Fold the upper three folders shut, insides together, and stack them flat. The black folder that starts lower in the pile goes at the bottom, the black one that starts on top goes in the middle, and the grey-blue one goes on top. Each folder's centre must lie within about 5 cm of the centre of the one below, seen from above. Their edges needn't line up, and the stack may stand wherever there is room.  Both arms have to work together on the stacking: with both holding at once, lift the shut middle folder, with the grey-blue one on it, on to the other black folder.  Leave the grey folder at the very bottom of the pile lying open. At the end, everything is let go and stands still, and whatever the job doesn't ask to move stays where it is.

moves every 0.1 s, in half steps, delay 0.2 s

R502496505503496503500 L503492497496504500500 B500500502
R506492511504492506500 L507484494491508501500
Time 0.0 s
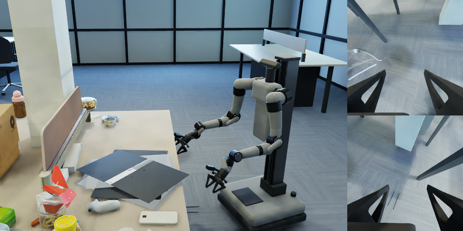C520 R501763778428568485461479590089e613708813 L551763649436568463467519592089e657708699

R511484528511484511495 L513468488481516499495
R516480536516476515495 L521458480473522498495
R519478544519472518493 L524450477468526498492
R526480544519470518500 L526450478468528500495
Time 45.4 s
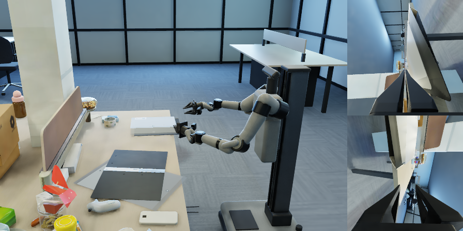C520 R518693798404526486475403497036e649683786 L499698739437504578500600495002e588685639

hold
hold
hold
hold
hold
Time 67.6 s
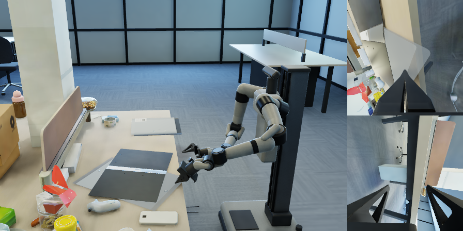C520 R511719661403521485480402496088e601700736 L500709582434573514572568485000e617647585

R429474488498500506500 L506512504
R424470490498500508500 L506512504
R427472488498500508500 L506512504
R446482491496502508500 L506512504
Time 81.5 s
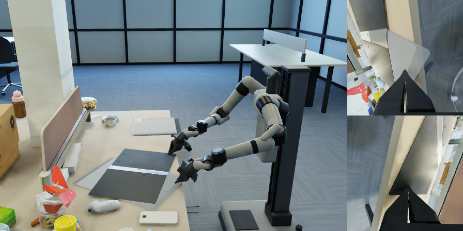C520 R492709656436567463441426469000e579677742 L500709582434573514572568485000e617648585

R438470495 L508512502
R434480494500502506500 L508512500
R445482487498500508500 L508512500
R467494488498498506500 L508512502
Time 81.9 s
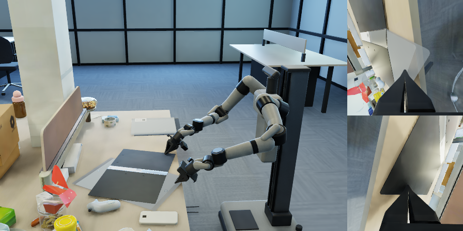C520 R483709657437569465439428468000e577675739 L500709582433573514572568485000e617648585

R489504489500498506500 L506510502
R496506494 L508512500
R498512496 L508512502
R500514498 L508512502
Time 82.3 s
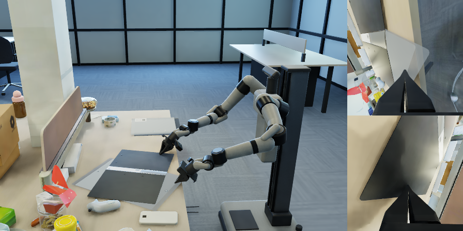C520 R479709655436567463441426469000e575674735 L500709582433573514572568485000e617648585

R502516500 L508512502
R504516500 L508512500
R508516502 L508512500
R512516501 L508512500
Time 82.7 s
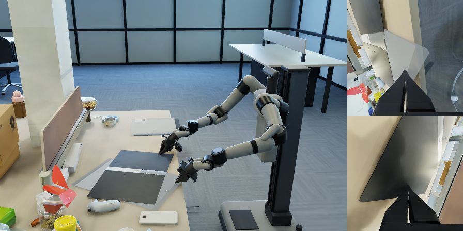C520 R478709655435566463442425469000e576674735 L500709582433573514572568485000e617648585

R516516501 L508512502
R518516501 L508512502
R518516501 L508512500
R520516501 L508512500
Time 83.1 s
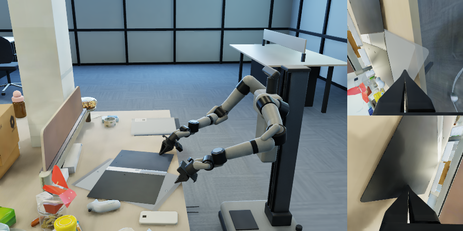C520 R479709655434565463442424469000e576674735 L500709582433573514572568485000e617648585

R520516501 L506510502
R520516501 L506510502
R520516501 L508512502
R520516501 L508512502
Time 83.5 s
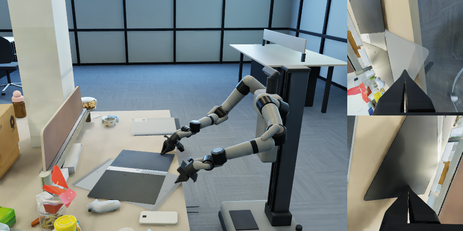C520 R481709654434565463443424469000e577675737 L500709582433573514572568485000e617648585

R520516501 L508512502
R522516501 L508512500
R522516501 L508512500
R520516501 L508512502
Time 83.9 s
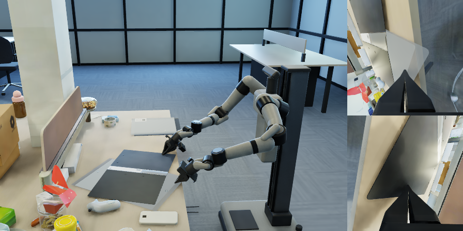C520 R483709654434565463443424469000e577676738 L500709582433573514572568485000e617648585

R520516501 L508512500
R520516501 L508512500
R522516501 L506510502
R522516501 L508512502
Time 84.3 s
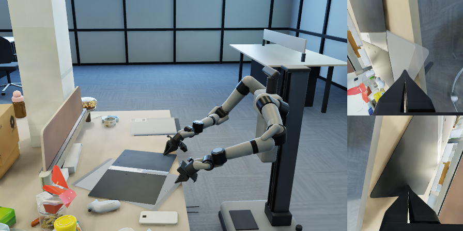C520 R485709654434565463443424469000e578676739 L500709582433573514572568485000e617648585

R520516501 L508512502
R520516501 L506510500
R522516501 L508512500
R522516499 L508512502
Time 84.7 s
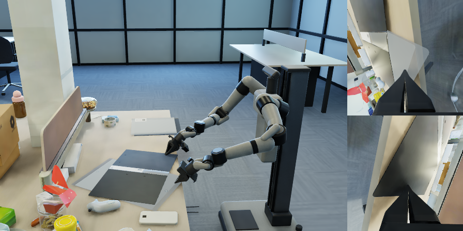C520 R488709654434565463443424469000e578677740 L500709582433573514572568485000e617648585

R520516501 L508512502
R522516501 L508512500
R522516501 L508512500
R522516499 L508512502
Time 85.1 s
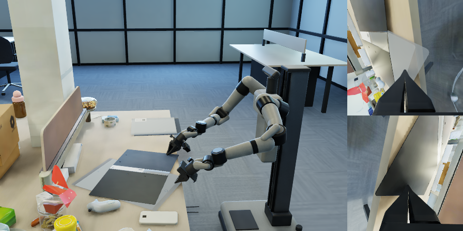C520 R490709654434565463443424469000e579677741 L500709582433573514572568485000e617648585

R522516501 L508512500
R522516501 L508512500
R522516501 L508512502
R522516501 L506512502
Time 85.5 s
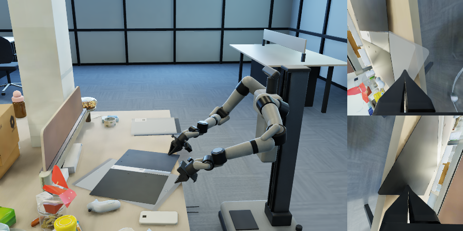C520 R492709654434565463443424469000e580678742 L500709582433573514572568485000e617648585

R522516501 L508512500
R522516501 L508512500
R522516501 L506510500
R522516501 L508512502
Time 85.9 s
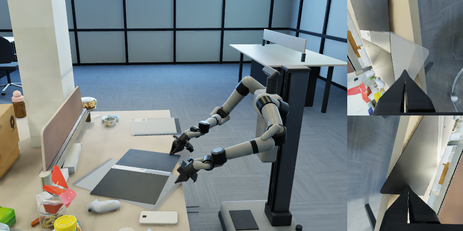C520 R494709654434565463443424469000e580678743 L500709582433573514572568485000e617648585

R522516501 L508512500
R522516501 L506512502
R522516501 L508512502
R522516501 L508510500
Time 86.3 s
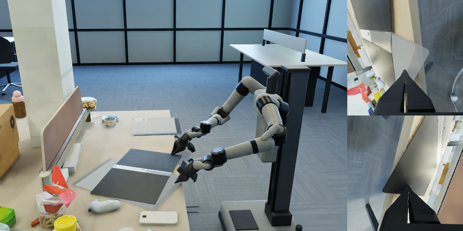C520 R496709654434565463443424469000e581679744 L500709582433573514572568485000e617648585

R522516501 L506510500
R522516501 L506512500
R522516501 L508512500
R522516501 L508510500
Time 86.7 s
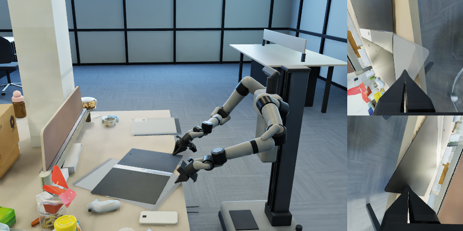C520 R498709654434565463443424469000e581679745 L500709582433573514572568485000e617648585

R522516501 L506512502
R522516501 L508512502
R522516501 L508512500
R518516501 L508512500
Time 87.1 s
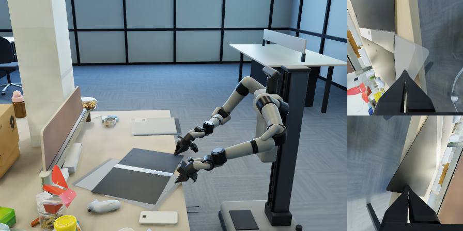C520 R500709654434565463443424469000e582679745 L500709582433573514572568485000e617648585

R516516501 L508512502
R514516501 L508512500
R514516501 L508512500
R514516501 L508512502
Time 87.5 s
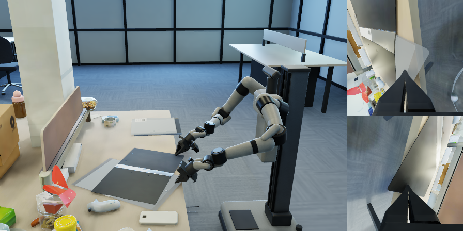C520 R501709654434565463443424469000e582679746 L500709582433573514572568485000e617648585

R514516501 L508512502
R512516501 L508512500
R512516501 L508512500
R512516503 L508512502
R512516503 L508512500
R512516503 L508512500
R512516503 L506512502
R512516503 L508512500
R512516503 L508512500
R512516503 L508512502
R512508503500500498500 L506510500
R514500503 L506510500
R516484503498500504500 L508512502
R516466503495500510500 L508512502
R524456503489500523514 L506512502
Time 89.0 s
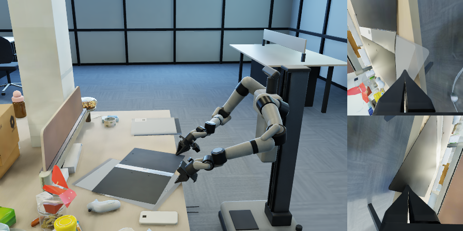C520 R503709654434565463442424470000e583680747 L500709582433573514572568485000e617648585

R530446506484502533510 L508512500
R542450506482504537517 L508512502
R543452510482506539509 L506512502
R542460508480504539516 L508512500
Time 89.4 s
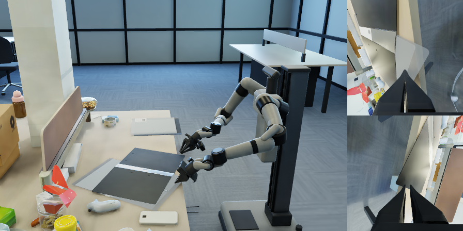C520 R511704656425551459454414477013e588683752 L500709582433573514572568485000e617648585

R536464508480504537512 L508512500
R526482507482506537508 L508512502
R516492503482506539500 L508512500
R506510500484506537500 L508512500
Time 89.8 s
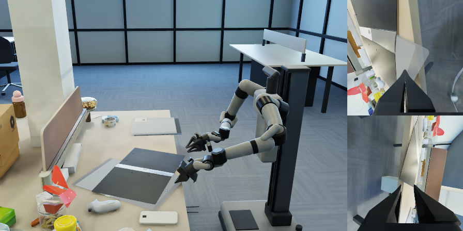C520 R519702657414527456475404489029e596690754 L500709582433573514572568485000e617648585

R502516496484506535500 L508512502
R496498496484504529500 L506512502
R496486494489502521500 L508512500
R494474496493502514500 L508512500
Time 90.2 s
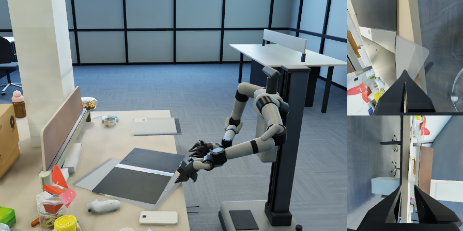C520 R521711658409508458493400497030e603697751 L500709582433573514572568485000e617648585

R492468496495502510500 L508512502
R494466498497500510500 L508512502
R494468498497500510500 L508512500
R494468500497500510500 L508512500
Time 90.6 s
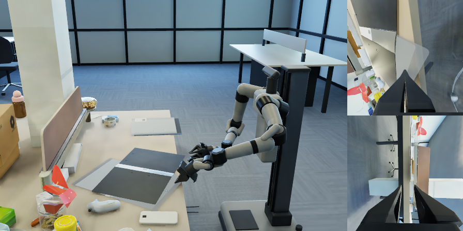C520 R521711657409505458495400499030e605699749 L500709582433573514572568485000e617648585

R494468500497500510500 L506510502
R496476498498500506500 L506510500
R496482498 L508512500
R498486498 L508512500
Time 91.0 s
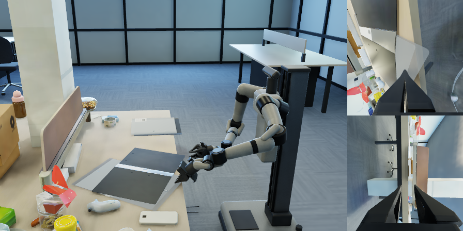C520 R521710657409503459497400500030e605699749 L500709582433573514572568485000e617648585

R498490500 L508512500
R500496500 L508512502
L508512502
L508512500
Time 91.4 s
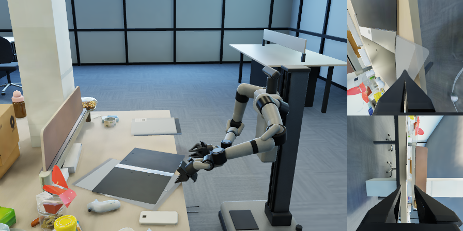C520 R521708657409501459498400500030e604699749 L500709582433573514572568485000e617648585

L508512500
L508512500
R492498496 L508512502
R484498493 L506510502
R467498484 L508512500
R455502477502502500500 L508512500
R449500473 L508512502
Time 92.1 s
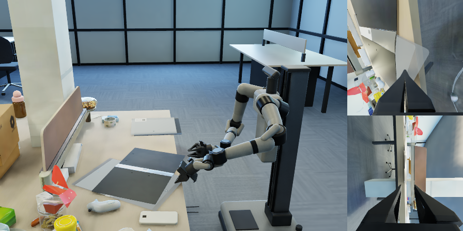C520 R517707656409500458499400500030e603699746 L500709582433573514572568485000e617648585

R452498471 L508512500
R463498480 L506512500
R477500487e497504476 L508512502
R490502493500500498470e505506486 L508512500
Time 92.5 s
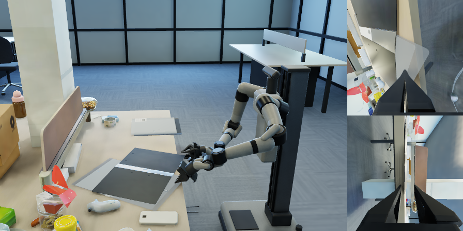C520 R508707651409500459500400500030e599698740 L500709582433573514572568485000e617648585

R498508498500502496470 L506510502
R502510498500500496484 L508512502
R502504498 L508512500
R502502498 L508512500
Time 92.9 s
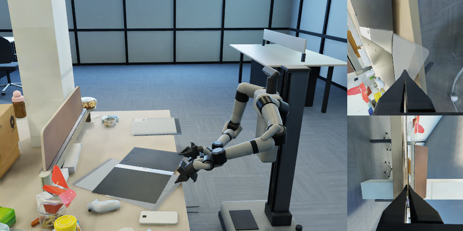C520 R506708651408500460500400500002e599699738 L500709582433573514572568485000e617648585

R504502496 L508512500
L508512500
L506510502
L506512502
L508510500
L508512502
L506512502
L508512500
L508512502
L508512500
L506512500
L506510502
L508510500
L508510500
R500484500 L508512502
R500468500 L508512500
R496434500 L508512500
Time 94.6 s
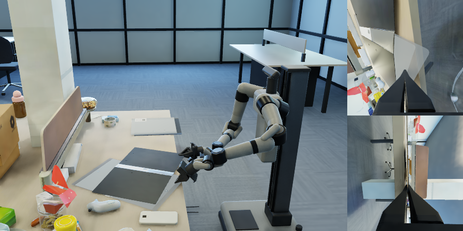C520 R506707651409501460499400500002e598698738 L500709582433573514572568485000e617648585

R496402498 L508512502
R494374496500502508498 L506510502
R492368496499502510498 L506510500
R492372494500502508498 L508512500
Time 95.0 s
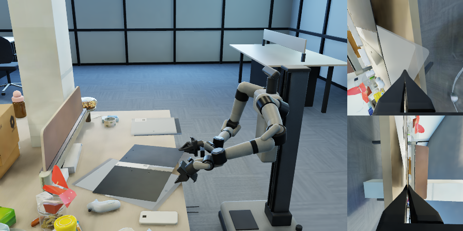C520 R506694650409504460496400500002e595695740 L500709582433573514572568485000e617648585

R492374494500502506498 L508512500
R492370492500502508498 L508512502
R495366488500500508498 L508512502
R499366490498500508498 L506510500
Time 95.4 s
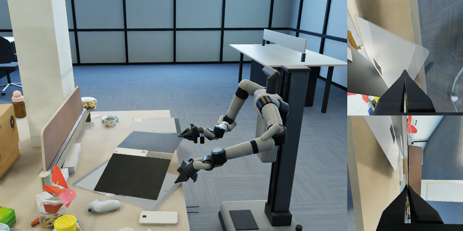C520 R505673648408505460495400499002e588688741 L500709582433573514572568485000e617648585

R500368492498500508498 L508512500
R498366502498502508498 L508512500
R497362510498504508498 L506510500
R503366510497502510498 L508512500
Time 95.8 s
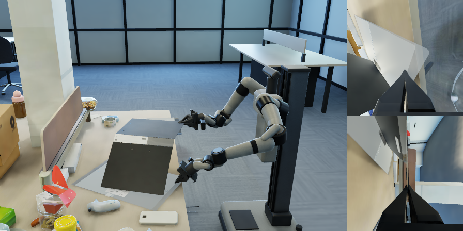C520 R505652646409505459495400498002e580679739 L500709582433573514572568485000e617648585

R506372508495502510498 L508512502
R504402508496502508498e476446499 L506510500
R504428506498502506498e482456499 L508512500
R502458504 L508512502
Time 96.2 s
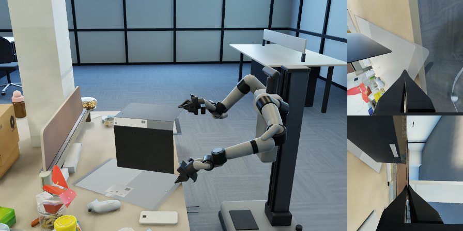C520 R505631647409503460497400499002e575670739 L500709582433573514572568485000e617648585

R498476506 L506510500
R500482504 L508510500
R500482504 L508512500
R500482504 L508512500
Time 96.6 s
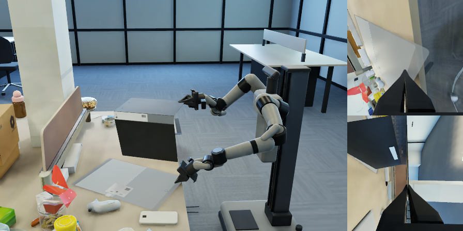C520 R505628647409504459497400498002e574667739 L500709582433573514572568485000e617648585

R500482504 L508512500
R498484504 L506510500
R498486504 L508512502
R500488504 L508510500
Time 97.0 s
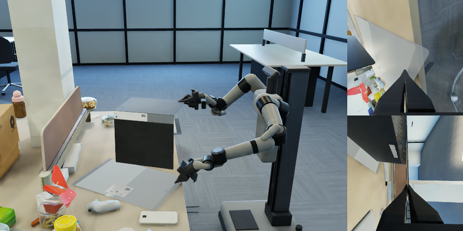C520 R505628648409503459497400498002e573666739 L500709582433573514572568485000e617648585

R500492502 L508512500
R500496500 L508512502
L508512500
L508512500
